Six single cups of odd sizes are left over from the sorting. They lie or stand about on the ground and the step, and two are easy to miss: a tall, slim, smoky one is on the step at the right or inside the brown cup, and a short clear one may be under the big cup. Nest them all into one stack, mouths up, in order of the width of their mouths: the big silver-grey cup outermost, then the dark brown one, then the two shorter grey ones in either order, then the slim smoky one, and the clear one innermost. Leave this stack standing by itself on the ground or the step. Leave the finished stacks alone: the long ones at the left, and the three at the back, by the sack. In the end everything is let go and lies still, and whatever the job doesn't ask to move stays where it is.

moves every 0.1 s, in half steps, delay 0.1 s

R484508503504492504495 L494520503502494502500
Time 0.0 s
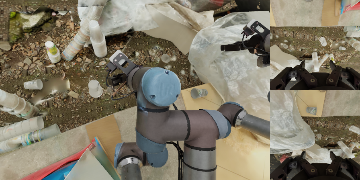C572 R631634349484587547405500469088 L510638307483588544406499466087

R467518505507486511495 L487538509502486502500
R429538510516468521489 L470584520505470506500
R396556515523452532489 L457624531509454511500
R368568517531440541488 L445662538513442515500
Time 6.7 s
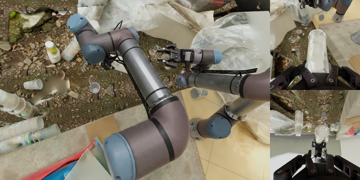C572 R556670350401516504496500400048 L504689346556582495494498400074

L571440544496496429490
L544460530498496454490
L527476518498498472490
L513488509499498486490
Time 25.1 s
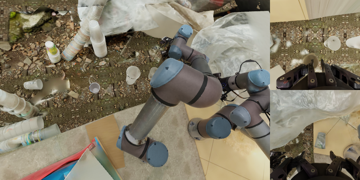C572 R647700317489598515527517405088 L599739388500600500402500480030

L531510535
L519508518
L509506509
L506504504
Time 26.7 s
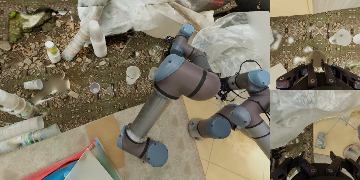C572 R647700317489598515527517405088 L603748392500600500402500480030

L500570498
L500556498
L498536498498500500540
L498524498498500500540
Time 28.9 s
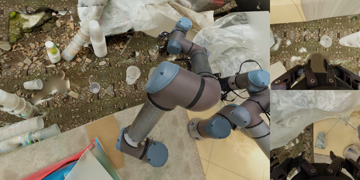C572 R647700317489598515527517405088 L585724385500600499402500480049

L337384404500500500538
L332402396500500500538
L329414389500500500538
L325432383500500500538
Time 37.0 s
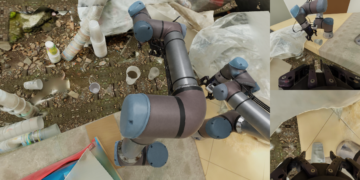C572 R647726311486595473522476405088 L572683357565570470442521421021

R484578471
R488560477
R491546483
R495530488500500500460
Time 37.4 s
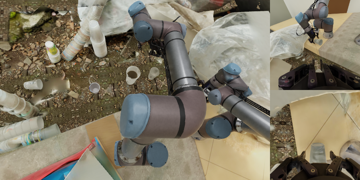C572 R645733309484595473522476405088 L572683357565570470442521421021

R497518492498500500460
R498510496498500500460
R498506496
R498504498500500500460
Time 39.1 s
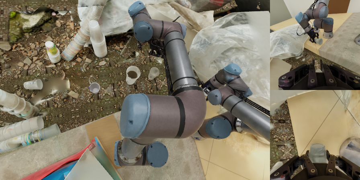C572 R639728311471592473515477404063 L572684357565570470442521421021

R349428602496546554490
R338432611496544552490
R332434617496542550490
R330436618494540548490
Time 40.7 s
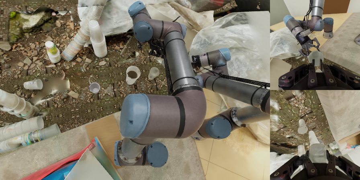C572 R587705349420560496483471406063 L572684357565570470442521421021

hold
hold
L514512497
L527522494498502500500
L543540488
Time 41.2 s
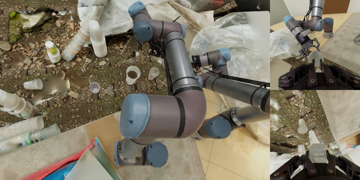C572 R587705349420559496483471406063 L573684356565570470442520421021

L556554481496502502500
L556558479
L554556476
L544546482
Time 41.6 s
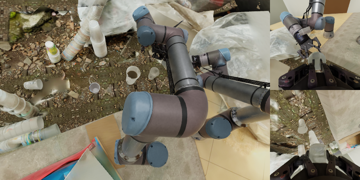C572 R587705349420559496483471406063 L579690354564570468441519421021

L533534485
L523524490500500500540
L515514493500500500540
L508508497500500500540
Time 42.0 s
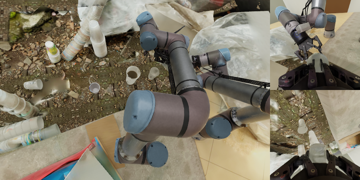C572 R587705349420559496483471406063 L583694353564570468441519421021

L504504498500500500540
L502502498500500500540
L502500500502500498540
L502500500502500498540
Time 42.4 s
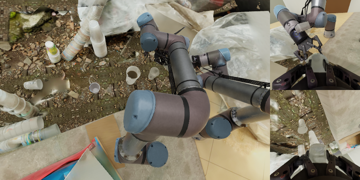C572 R587705349420559496483471406063 L583695352564570468441518421044

L502500500500500498540
L502500500500500500540
L502500500500500500540
L502500500500500500540
L502500500500500500492
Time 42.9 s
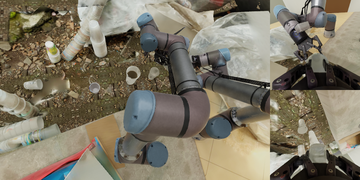C572 R587705349420559496483471406063 L583695352564570468441519422044

L504502500500500500492
L506504499500500500492
L508506499
L508506497500500500540
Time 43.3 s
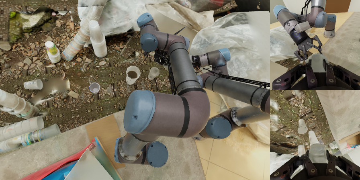C572 R587705348420560496483471406063 L584695352564570468441519421044

L508506497500500500540
L504504498500500500540
L502502500500500500540
L502500500500500500540
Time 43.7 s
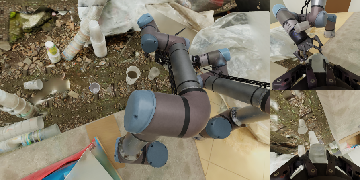C572 R587705348420559496483471406063 L584696352564570468441519421043

L502500500500500500540
R498498502500500500525 L502500500500500500540
R498498502500500500525 L502500500500500500540
R498498502500500500525 L502500500500500498540
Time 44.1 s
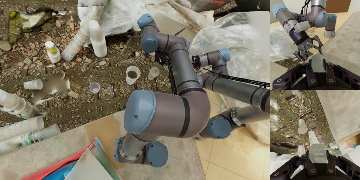C572 R587705348420559496483471406063 L584696352564570468441519421043

R498498502500500500525 L502500500500500498540
R514488501500500500519 L500502500500500498540
R528478502 L500502500500500500540
R560456503 L484506501503500506540
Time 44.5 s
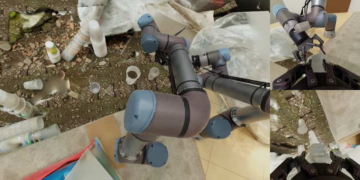C572 R588705349420559495483470406087 L585695352565569468441519422043

R586436505 L470510500505500512540
R594428506 L432520498514500527540
R596428506 L400528498521500542540
R580440503 L362538499527500556540
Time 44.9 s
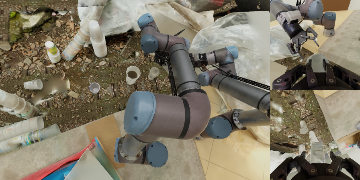C572 R597698349420560495483470406087 L580697352559575470439517422043

R564452501 L336544498533500567540
R542468501 L317546499538498575540
R526480500 L306548498540498580540
R514488501 L311546498538498577540
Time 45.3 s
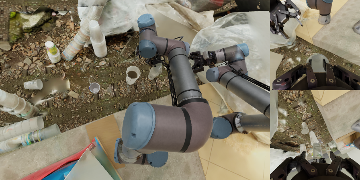C572 R604692350420560495483470406087 L561703351536592482435510424043

R508494501 L319542499536498573540
R504496500 L354532498529498559540
L386524499524498546540
L424516500516498529540
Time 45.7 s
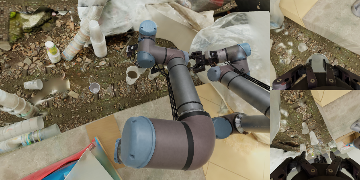C572 R605692350420559495483470406087 L541707351508600496434502425043

L454510500508498519540
L476504500505500510540
L488502499502500504540
L494500500502500502540
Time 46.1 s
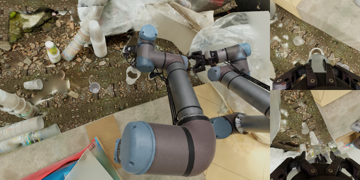C572 R605692350420559496483470406087 L535709351501600499434500425043

L498500500500500502540
L498500500500500500540
L498500500500500500540
L500500500500500500540
L500500500500500500540
L500526500500500500540
L498552498502500500540
L498594498502500500540
L498632498500500500540
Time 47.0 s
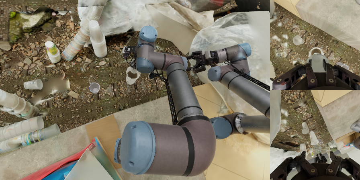C572 R605691350420559496483471406087 L535712351500600500434500425043

L500648498500500500540
L498656498500500500540
L500646498500500500540
L498634498500500500540
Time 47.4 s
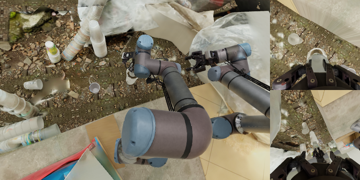C572 R605691350420559496483471406087 L535729351500600500434501425043

L498614498500500500540
L498598498500500500540
L500576498498500500540
L500558498498500500540
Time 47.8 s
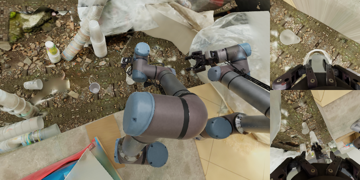C572 R605691350420559496483471406087 L535742351500600501434501425043

L500538498498500500482
L500522498500500500482
L498512498500500500482
L498506498
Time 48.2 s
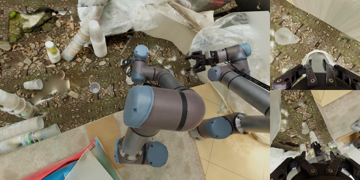C572 R605691350420559496483471406087 L535746351500600500434501425043

L498504498
L498504498
L498504498500500500487
hold
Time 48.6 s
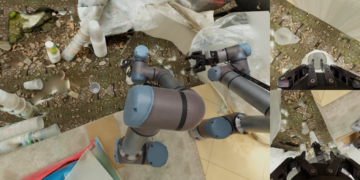C572 R605691350420559496483471406087 L535746351500600500434501425025

hold
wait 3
L500478500
L500456500
L502400500
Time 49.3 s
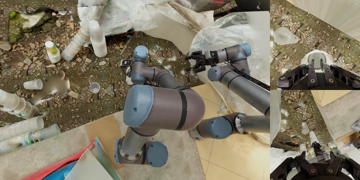C572 R605691350420559496483471406087 L535746350500600500434500425025

L502350504
L448358498
L397378489
R478502500498500500493 L341424483502492504500
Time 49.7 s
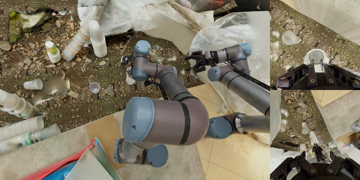C572 R605692350420559496483471406087 L532731350500600500434500425025

R458504499496498500493 L303462478503482508500
R406506498492498499485 L281492474505466514500
R362510495488498499485 L269510473506450519500
R322512493484498499483 L263524472508442523506
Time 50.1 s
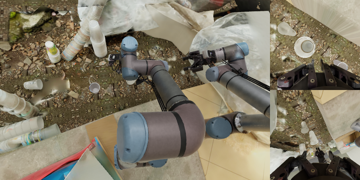C572 R598692350420559494484469406080 L508727347497600501441499419025

R296514493480498496484 L262530470510436525506
R282516492480498496484 L260534470510436525515
R274514493478500496485 L260536470510438525515
R270514491478500498484 L260538470510438523518
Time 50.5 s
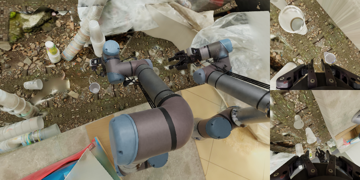C572 R571694349421560488484461409061 L476732343485599503467497405034

R268514491478500498485 L259540472508440523517
R266514491478498498484 L259542472508440523517
R266516491478498498484 L259542472508442523516
R266516491478498498484 L260544470508444521518
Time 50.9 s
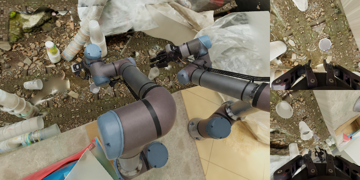C572 R546695349421559483484454413048 L451736341476597501489498401048

R266516491478498498485 L260544470508446521516
R266516491478498496484 L260546470507460515518
R266516491478498496485 L261546472505472510517
R280516492480498496492 L261548472503484506518
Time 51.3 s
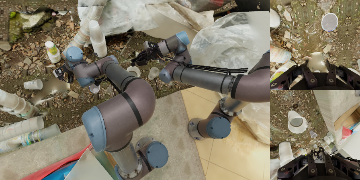C572 R518697348422558477484446417033 L423742337469595499509501400064

R292514493482498497493 L261550472502492504517
R332512492484500499500 L261550472500496502516
R368510493488500499500 L263552472500500500515
R414506495492500499500 L277550476500500500507
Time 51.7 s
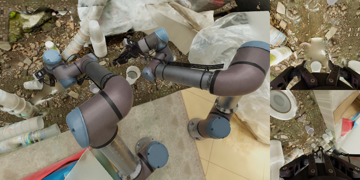C572 R495699347423557472484441421025 L394748334468595498513502401081

R448504498 L291546477500500500506
R474502500 L331538482
R488502499 L369530485
R494502500 L414518491
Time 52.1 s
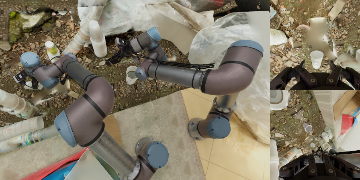C572 R489699347423557471484439422026 L371754332468595498512502401087

L448510496
L472504498
L486500501
L494500501
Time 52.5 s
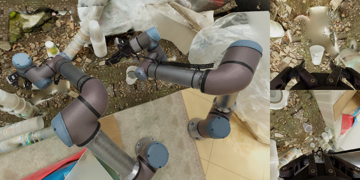C572 R489699347423557471484439422026 L365755331468595498513502401087

hold
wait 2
L492514499
L484530497
L474560496
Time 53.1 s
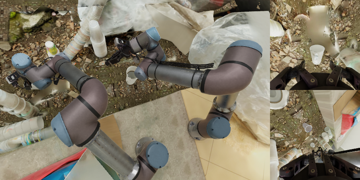C572 R489699347423557471484439422026 L364756331468595498513502401087

L464584495
L462596495
L462600497
L468592497
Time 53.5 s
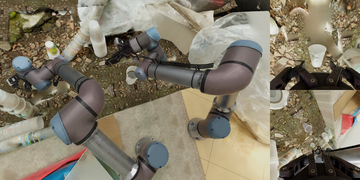C572 R489699347423557471484439422026 L360766330468595498513502401087

L472580498
L478562498
L484546499
L488530501500502500460
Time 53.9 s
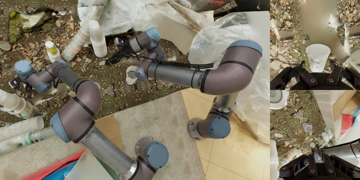C572 R489699347423557471484439422026 L357775330468595498513502401087

L492518501500502500460
L496510502500502500460
L498504500
L498502500500500500460
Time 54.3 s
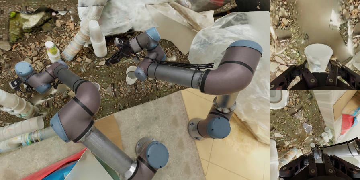C572 R489699347423557471484439422026 L356777330468595498512502401063

L500500500500500500460
L500500500500500500460
L500500500500500500460
L500482500
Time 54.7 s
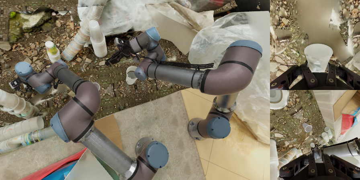C572 R489699347423557471484439422026 L356777330468595498512502401063

L500462500
L537426509
L575390518502498498490
L622374528505492486490
L658370535506488476490
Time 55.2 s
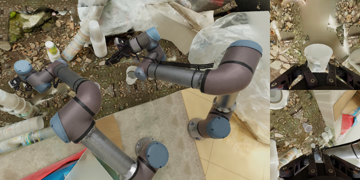C572 R489699347423557471484439422026 L361769331469595498512502401063

L682372537509484469490
L696376536509482465490
L704382535509480463490
L708386533509480463490
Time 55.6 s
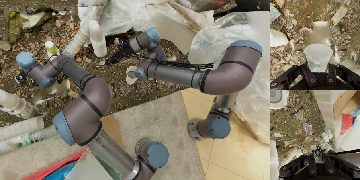C572 R489699347423557471484439422026 L386753336484599500520503402063

L712390532509482465490
L714394528509482465490
L717398524509484467490
L717400520507484466490
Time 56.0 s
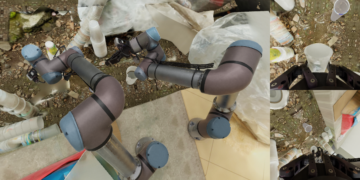C572 R489699347423557471484439422026 L408742339497600503527504404063

L719404516507484468490
L722406512507484468490
L722412506506486476490
L723416500503490482490
